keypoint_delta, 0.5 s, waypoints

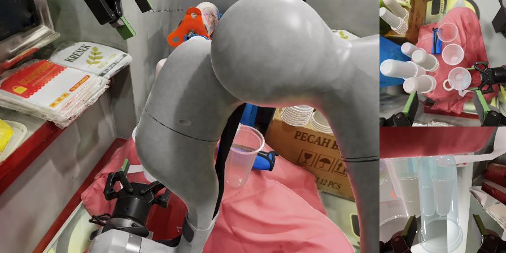R -86 575 484, 15 -2 99, -99 0 15, 87. L -84 248 548, 51 86 -1, -25 14 -96, 87. Camera 668, 2 68 73, 100 -3 0

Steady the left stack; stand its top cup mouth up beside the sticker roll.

R502498484511505495503503503 L500500500499500495501499504
